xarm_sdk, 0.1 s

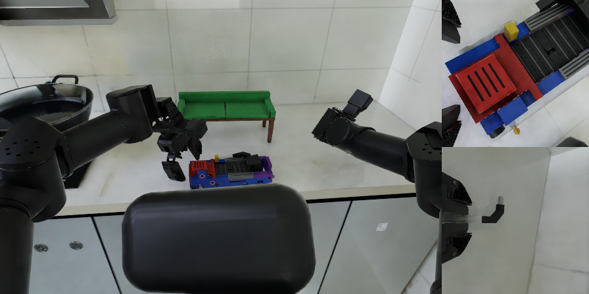R 674 -536 53, 34 -79 -51, -92 -38 -2, 12. L 617 54 20, 8 -33 -94, -84 49 -24, 79. Camera -67 20 562, 83 -7 -55, -8 -100 0
right.set_servo_cartesian([673.9, -535.9, 53.4, -177.5, -59.2, -69.8])
right.set_gripper_position(122)
left.set_servo_cartesian([617.4, 54.3, 19.7, -165.6, -13.6, -124.1])
left.set_gripper_position(819)

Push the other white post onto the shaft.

right.set_servo_cartesian([659.8, -513.4, 65.0, -172.6, -62.1, -65.6])
right.set_gripper_position(0)
left.set_servo_cartesian([617.9, 62.4, 44.0, -165.3, -13.5, -124.0])
left.set_gripper_position(825)
